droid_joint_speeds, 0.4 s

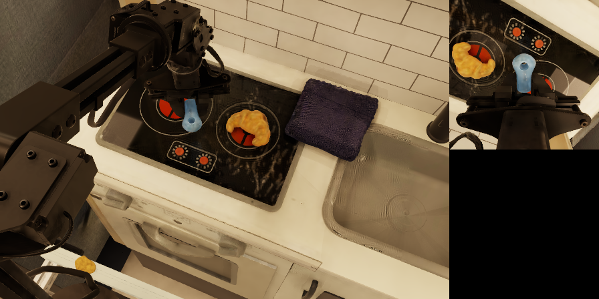R joints 3 6 23 2 57 -27, 293 15 68, 4 1 -100, -48 88 -1, 18. Camera 19 -153 565, 41 18 -89, 40 -92 0

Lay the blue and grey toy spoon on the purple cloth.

[-0.41, 0.26, -0.36, -0.02, 0.13, -0.05, 1.00]
